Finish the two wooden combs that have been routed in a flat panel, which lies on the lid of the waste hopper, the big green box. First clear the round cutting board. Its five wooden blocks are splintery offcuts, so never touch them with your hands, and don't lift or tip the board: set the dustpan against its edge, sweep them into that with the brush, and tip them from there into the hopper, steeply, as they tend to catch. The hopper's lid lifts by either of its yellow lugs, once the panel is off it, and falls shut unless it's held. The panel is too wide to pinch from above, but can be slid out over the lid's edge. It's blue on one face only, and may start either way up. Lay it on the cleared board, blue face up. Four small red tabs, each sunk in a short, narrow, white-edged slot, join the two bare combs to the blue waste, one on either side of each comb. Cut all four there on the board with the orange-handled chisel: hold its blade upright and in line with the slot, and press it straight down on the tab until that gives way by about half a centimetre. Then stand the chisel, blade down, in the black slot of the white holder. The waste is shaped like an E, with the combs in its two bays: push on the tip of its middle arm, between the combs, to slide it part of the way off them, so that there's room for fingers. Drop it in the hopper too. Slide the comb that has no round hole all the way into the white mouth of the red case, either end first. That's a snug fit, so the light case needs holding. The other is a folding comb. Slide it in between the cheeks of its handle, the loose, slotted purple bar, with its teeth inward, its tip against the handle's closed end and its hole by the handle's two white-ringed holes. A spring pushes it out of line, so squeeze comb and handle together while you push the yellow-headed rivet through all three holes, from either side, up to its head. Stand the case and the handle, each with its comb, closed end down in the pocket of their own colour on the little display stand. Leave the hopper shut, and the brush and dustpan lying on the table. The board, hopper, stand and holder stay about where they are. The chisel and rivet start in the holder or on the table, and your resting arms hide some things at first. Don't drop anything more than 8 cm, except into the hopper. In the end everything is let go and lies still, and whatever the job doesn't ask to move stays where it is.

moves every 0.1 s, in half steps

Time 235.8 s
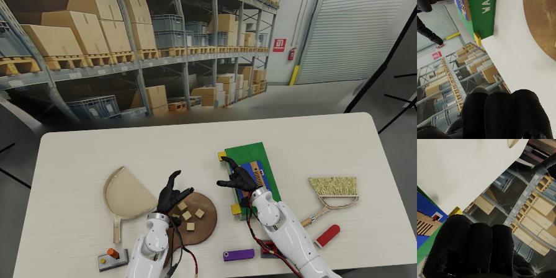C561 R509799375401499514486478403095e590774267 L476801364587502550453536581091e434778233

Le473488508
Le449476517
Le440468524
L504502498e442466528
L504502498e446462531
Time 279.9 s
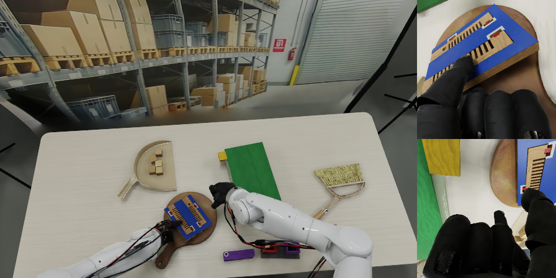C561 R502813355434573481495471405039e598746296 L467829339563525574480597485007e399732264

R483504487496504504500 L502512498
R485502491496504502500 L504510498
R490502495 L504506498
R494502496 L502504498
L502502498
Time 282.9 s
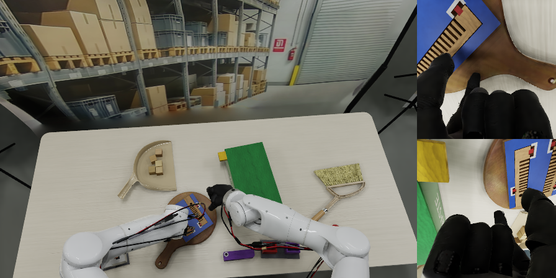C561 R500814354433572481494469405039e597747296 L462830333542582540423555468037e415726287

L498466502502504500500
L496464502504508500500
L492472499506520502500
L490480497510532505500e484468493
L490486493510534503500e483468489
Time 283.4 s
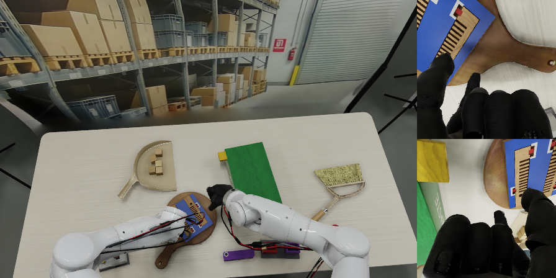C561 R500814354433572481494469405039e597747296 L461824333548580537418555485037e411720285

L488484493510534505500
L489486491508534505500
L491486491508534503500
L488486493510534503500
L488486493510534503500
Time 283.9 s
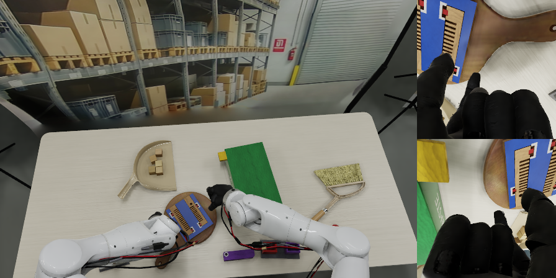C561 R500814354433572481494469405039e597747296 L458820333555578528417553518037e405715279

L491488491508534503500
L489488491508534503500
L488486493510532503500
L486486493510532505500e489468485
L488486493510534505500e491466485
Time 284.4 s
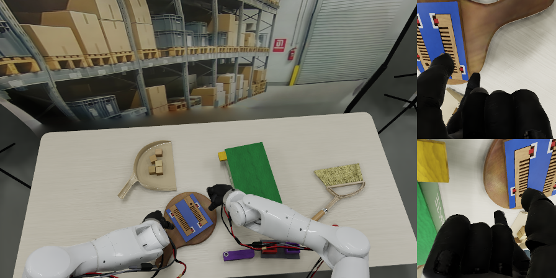C561 R500814354433572481494469405039e597747296 L456817332560578516426547548037e401710274

L486486495510534503500
L486488495508532503500
L486486495508532505500
L488486495510532503500
L488486495510532503500
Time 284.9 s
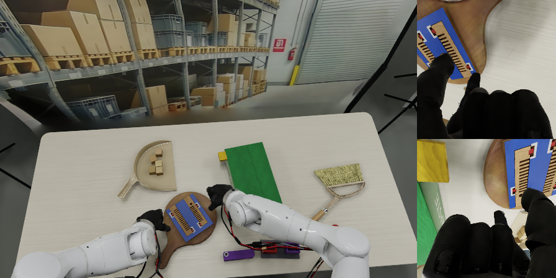C561 R500814354433572481494469405039e597747296 L454814331561579505443540571037e399704270

L486488495510532503500
L486486497510534503500
L484486497510532505500
L482486501512532505500
L488492501506518502500
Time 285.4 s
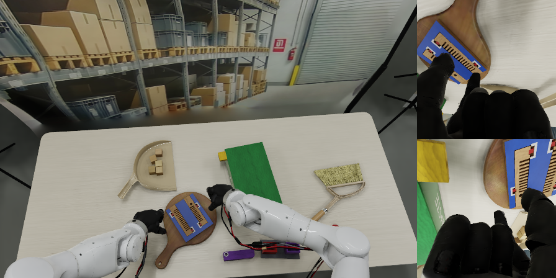C561 R500814354433572481494469405039e597747296 L451810330558581492469531590037e397699266

L490498501
hold
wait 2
Le485520479
Le475540460
Le473550454
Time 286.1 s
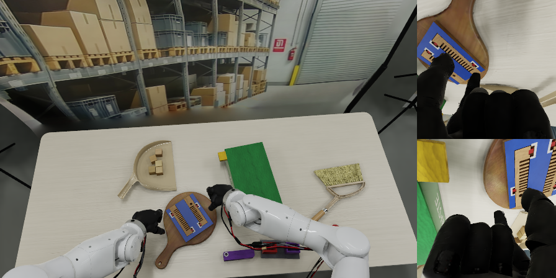C561 R500814354433572481494469405039e597747296 L451810329558581492469531590037e395702262

Le475554452
L496498502e477560446
L490498503e478566438
L484498503e482570435
L478498503e485576429
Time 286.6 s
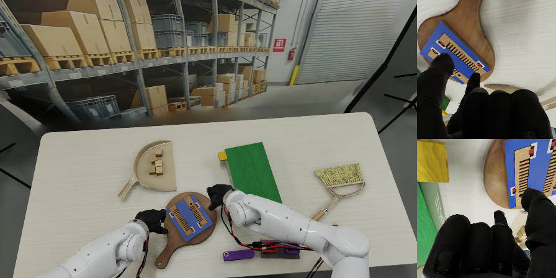C561 R500814354433572481494469405039e597747296 L454810330560580491471532590037e391712255

L476498502e487588421
L468498502502494506500e490600411
L460498501501494508500e495614397
L452498503501492508500e500630386
L444498502501492510500e508644374
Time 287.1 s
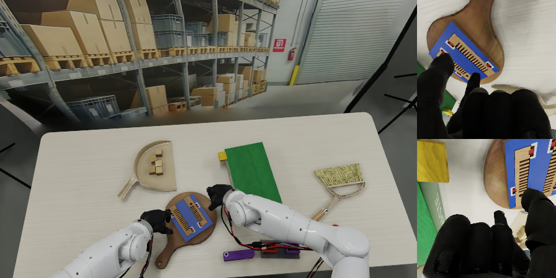C561 R500814354433572481494469405039e597747296 L459810329562578490474533591037e391719252

L438498504501490512500e517660365
L432498504501490512500e526676355
L426498503501490514500e538692346
L420498503501488514500e549700341
L416498502501488516500e548692345
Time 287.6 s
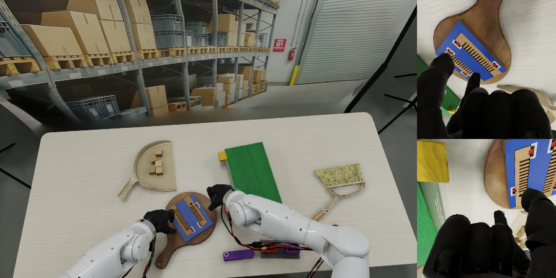C561 R500814354433572481494469405039e597747296 L462810329564576489477533591037e391724250

L410500504501488518500e548684349
L408500504501486518500e546674355
L404500504499486518500e545666359
L402502504499486520500e545658363
L398502501499486520500e545650367
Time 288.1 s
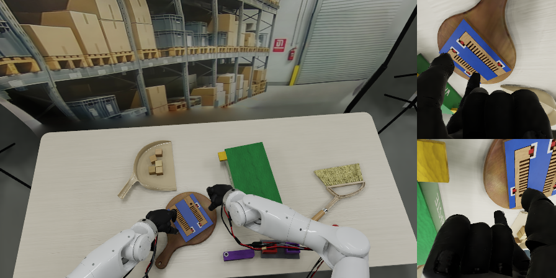C561 R500814354433572481494469405039e597747296 L464810330565575488478533592037e392730247

L392502501499484520500e543640371
L388504501499484522500e540630374
L382506500499482522500e538620378
L376508500499480522500e536610382
L370510499498478524500e534598386
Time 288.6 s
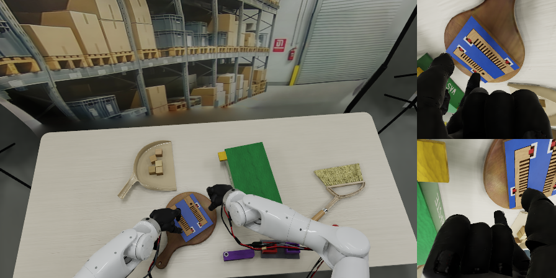C561 R500814354433572481494469405039e597747296 L468808330566574487482532593037e393737245

L362512497496478524500e529586390
L356514497496476526500e525572393
L352516494496476526500e521560399
L352516494494476526500e518548407
L354518492494476526500e514536415
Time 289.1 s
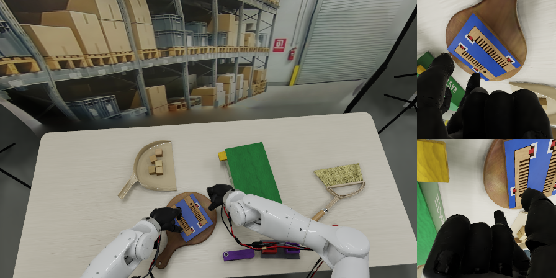C561 R500814354433572481494469405039e597747296 L469808331566574488482532593037e396743241

L358518493494476526500e509526424
L364518491494478526500
L372516492494480526500
L394510495496488526500e503508458
L414506496499492522500e506514462
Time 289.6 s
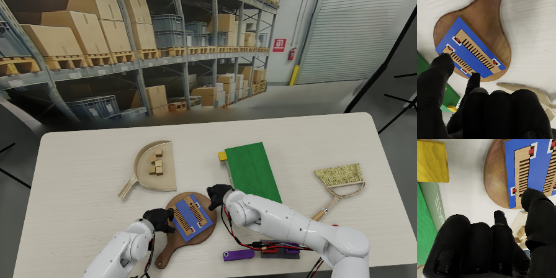C561 R500814354433572481494469405039e597747296 L462809330565575491476532592037e397747235

L412508496497490520500
L410508494497490522500
L408508494496490524500
L436504498499494516500
L462496503499496510500
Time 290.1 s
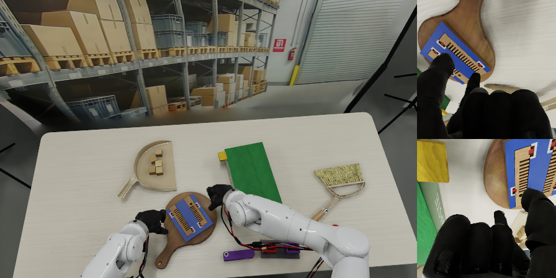C561 R500814354433572481494469405039e597747296 L453810329560580491471532590037e397747232

L476496504500496506500
L484496503
L490500501
L496500502
hold
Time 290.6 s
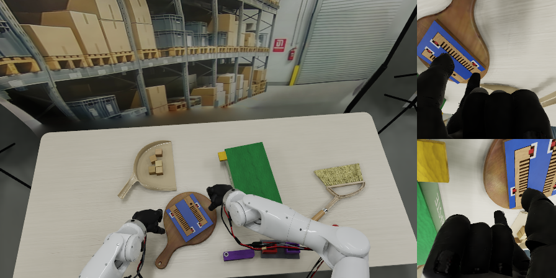C561 R500814354433572481494469405039e597747296 L451810330558581492469531590037e396745230

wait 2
L477492484509500491500
L454484467519498483500
L439488456519496485500
L443490454515498485500
L443492454511496487500
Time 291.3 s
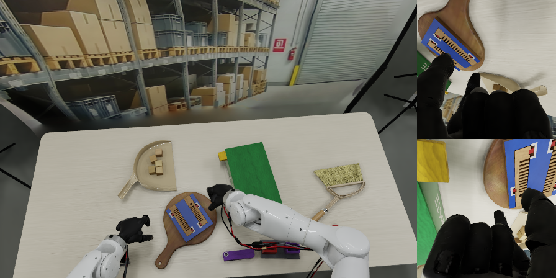C561 R500814354433572481494469405039e597747296 L440805323570571506471521593037e391728220

L439494458511494491500
L435492460509492491500
L432488465509490491500
L434486470511492491500
L436486468511492491500
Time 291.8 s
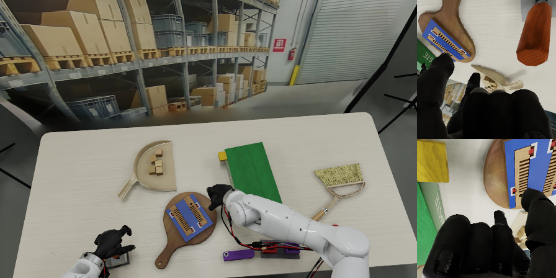C561 R500814354433572481494469405039e597747296 L425802314576563516468515593037e396729203

L440488470511492491500
L448490474509492493500
L457492479506494494500
L477496490504496496500
L480496493
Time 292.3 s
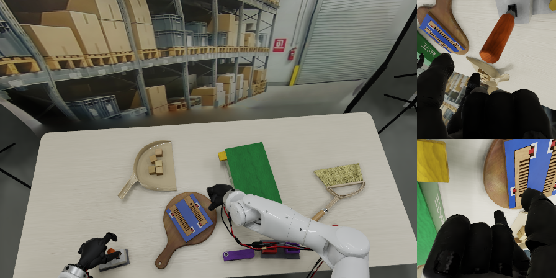C561 R500814354433572481494469405039e597747296 L415800309578558523464511593037e401731195

L483494491504498496500
L481496489504496496500
L483498491
L484496493502498496500
L486496493
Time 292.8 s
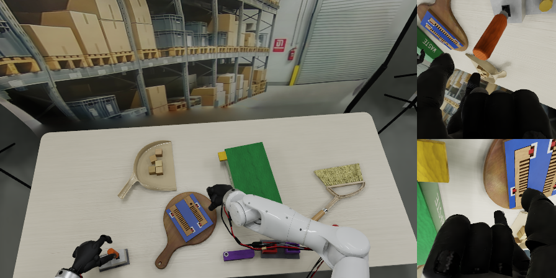C561 R500814354433572481494469405039e597747296 L411799306579556526463510592037e402731194

L487498491502498498500
L488498493
L492500495
L496498498
hold
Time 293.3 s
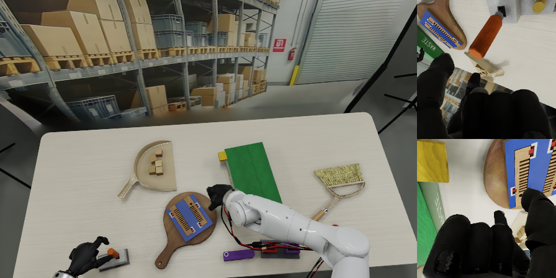C561 R500814354433572481494469405039e596747296 L409798305579555527462509592037e403731193

hold
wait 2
L502514502
L504526502500498498500
L506538504
L504542504
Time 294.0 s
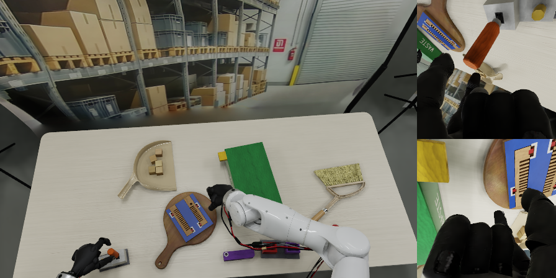C561 R500814354433572481494469405039e596747296 L409804306579554528461509592037e402733194

L502538502
L502524502
L502518502
L502518504
L500518502
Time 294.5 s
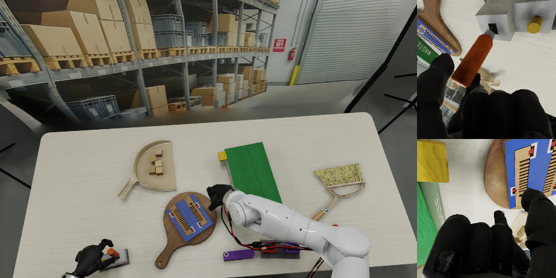C561 R500814354433572481494469405039e596747296 L410810306579554528461509592037e402736197

L500514502
L500514502
L500514502
L500512502
L500506502
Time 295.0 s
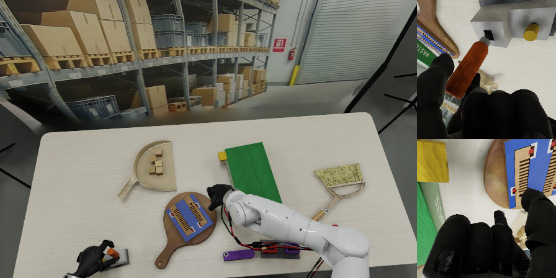C561 R500814354433572481494469405039e596747296 L409814306579554528461510592037e402738198

hold
hold
hold
L500498502502500500461
L500498500500500500461
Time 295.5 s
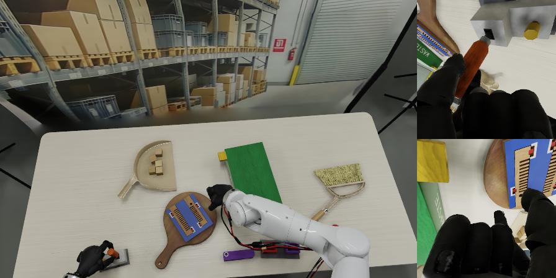C561 R500814354433572481494469405039e596747296 L409814306579554528461509592020e402738198

L500500500500500500484
L500500500500500500484
L502500500500500500484
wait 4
L500472500
L500442500
L500426502
L500426500
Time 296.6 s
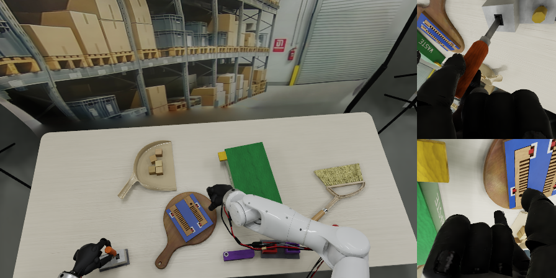C561 R500814354433572481494469405039e596747296 L410803306579554528461509592020e402734195

L515444513498498502490
L530462528496494502490
L548480537496494502490
L553494542496494502490
L557498544496494500490
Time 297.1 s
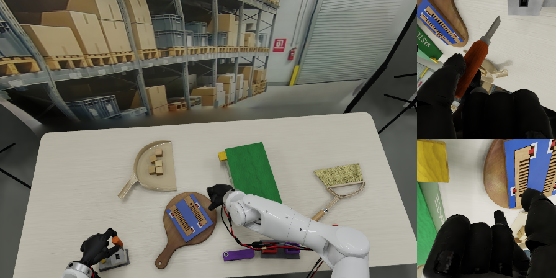C561 R500814354433572481494469405039e596747296 L418797314576557530455513588020e401732196

L557498544496494500490
L557498544496494500490
L559498544496494500490
L559498542498496498490
L559498540500496498490
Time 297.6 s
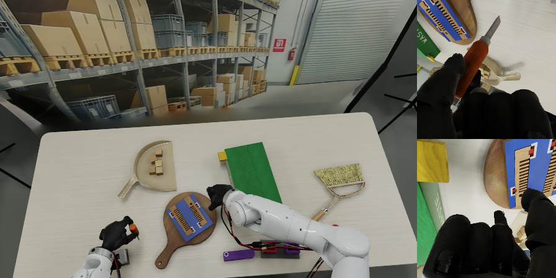C561 R500814354433572481494469405039e596747296 L431798324574559533449516584020e397736205

L558498538500496500490
L562498538500498500490
L562498538502498498490
L562498538504496498490
L562498538
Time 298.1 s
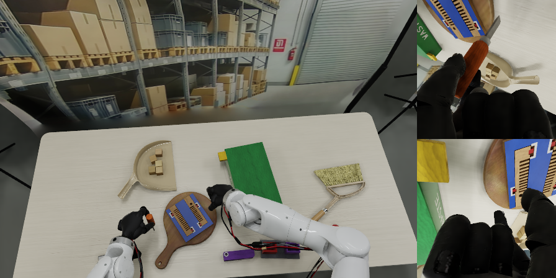C561 R500814354433572481494469405039e596747296 L445799334572559537445515582020e398744216

L564496538504498498490
L562496538506496498490
L560500536504496498490
L560502534504498498490
L558500536504498498490
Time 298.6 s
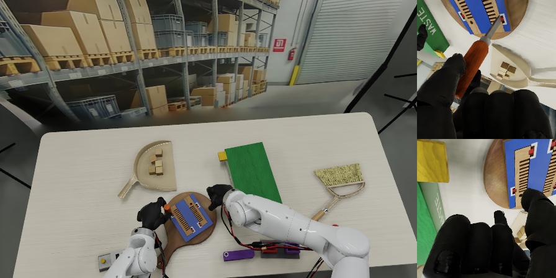C561 R500814354433572481494469405039e596747296 L460799343571557542443512581020e405758225

L558502536502496498490
L558502536504496500490
L558502536
L558502536502496498490
L554502536504496498490
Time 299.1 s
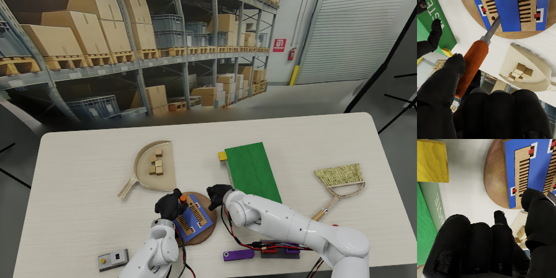C561 R500814354433572481494469405039e596747296 L475799351569556546440510579020e415768235

L550502531504498500490
L533502522
L525508518502498500490
L519516515
L519518511
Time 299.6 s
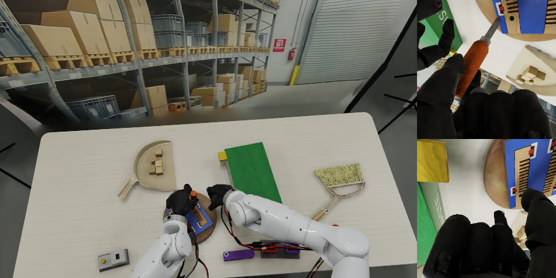C561 R500814354433572481494469405039e596747296 L483801356569555548439509578020e423772240

L513514511502498500490e526514502
L509510509e524514500
L504514504
L498516502
L498516500
